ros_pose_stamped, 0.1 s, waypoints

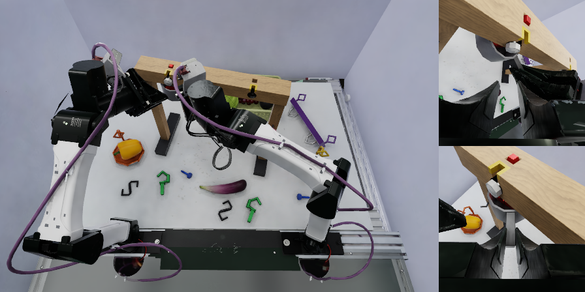R 326 111 364, 83 50 -25, 52 -85 2, 14. L 300 177 397, 77 -51 -39, -10 -69 71, 30. Camera -172 21 944, 51 -1 -86, 0 -100 1
right_pose: {position: {x: 0.3260, y: 0.1109, z: 0.3639}, orientation: {x: -0.760, y: -0.220, z: -0.591, w: 0.159}}
right_gripper: {position: 0.0138}
left_pose: {position: {x: 0.3000, y: 0.1771, z: 0.3968}, orientation: {x: 0.823, y: 0.125, z: 0.411, w: 0.371}}
left_gripper: {position: 0.0301}

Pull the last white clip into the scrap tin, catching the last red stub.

right_pose: {position: {x: 0.3313, y: 0.1131, z: 0.3582}, orientation: {x: -0.762, y: -0.235, z: -0.584, w: 0.154}}
right_gripper: {position: 0.0000}
left_pose: {position: {x: 0.3164, y: 0.1718, z: 0.4048}, orientation: {x: 0.819, y: 0.100, z: 0.420, w: 0.379}}
left_gripper: {position: 0.0289}
